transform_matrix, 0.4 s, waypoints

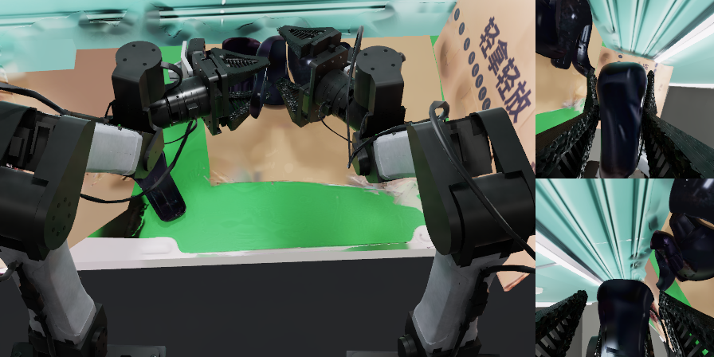R 424 -32 159, 70 69 -15, -24 3 -97, 93. L 375 2 170, 44 -89 -10, 23 0 97, 55. Camera -237 -23 931, 51 1 -86, 3 -100 0
right matrix: 0.668 -0.240 0.704 0.424 -0.719 0.034 0.694 -0.032 -0.190 -0.970 -0.150 0.159; gripper: 0.093
left matrix: 0.870 0.231 0.436 0.375 0.448 -0.001 -0.894 0.002 -0.206 0.973 -0.105 0.170; gripper: 0.055

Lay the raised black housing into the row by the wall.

right matrix: 0.668 -0.244 0.703 0.424 -0.719 0.033 0.694 -0.032 -0.192 -0.969 -0.154 0.157; gripper: 0.050
left matrix: 0.871 0.226 0.437 0.375 0.448 -0.001 -0.894 0.002 -0.201 0.974 -0.102 0.171; gripper: 0.036
